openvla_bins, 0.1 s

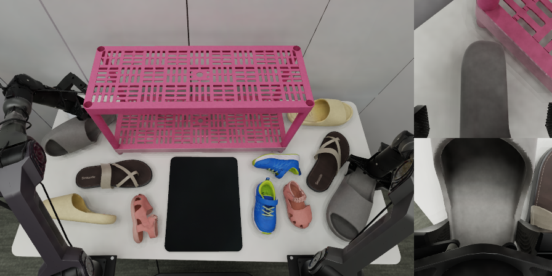R 523 142 882, -9 55 83, -83 -50 24, 85. L -408 -105 895, 39 12 91, 73 56 -39, 81. Camera 866, 1 -46 -89

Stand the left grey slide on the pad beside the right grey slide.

127 124 120 128 128 127 114 128 128 128 128 128 128 208
